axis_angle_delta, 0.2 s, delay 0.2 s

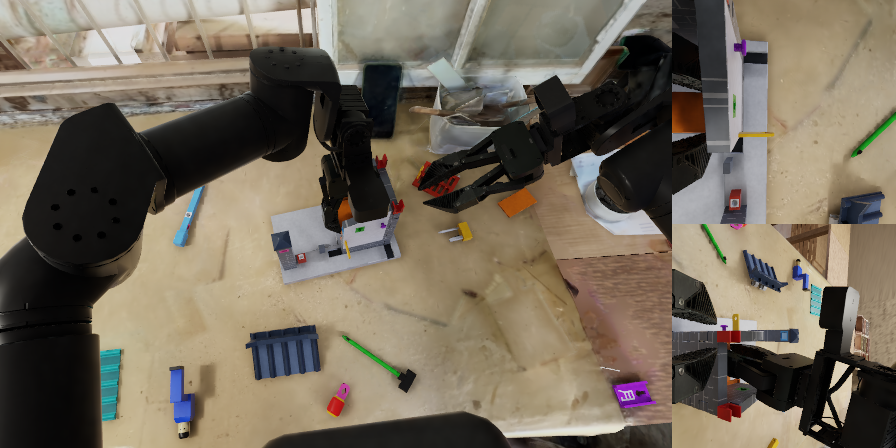R 436 -148 190, -15 86 -49, 99 17 1, 24. L 441 -31 73, -24 -4 -97, -17 99 0, 38. Camera 164 16 718, 40 -3 -91, -7 -100 0

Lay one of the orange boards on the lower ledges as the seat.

right position: 0.0 0.0 0.0; rotation: 0.67 -0.71 0.22 0.1; gripper: 2.4
left position: 0.0 -0.3 -0.5; rotation: -0.68 0.07 0.73 0.1; gripper: 2.3
